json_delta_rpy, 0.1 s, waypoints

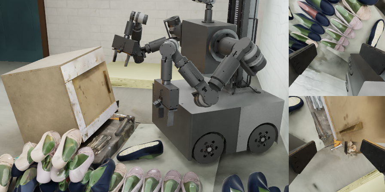R 385 -387 381, 29 0 -96, 58 -80 18, 86. L 419 408 324, 1 2 -100, 1 -100 -2, 86. Camera 960 1612 909, -33 -88 -34, -94 35 0

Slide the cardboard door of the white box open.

{"right": {"position": {"x": 12.8, "y": 5.9, "z": -20.0}, "rotation": {"roll": -2.2, "pitch": 2.3, "yaw": -21.0}}}
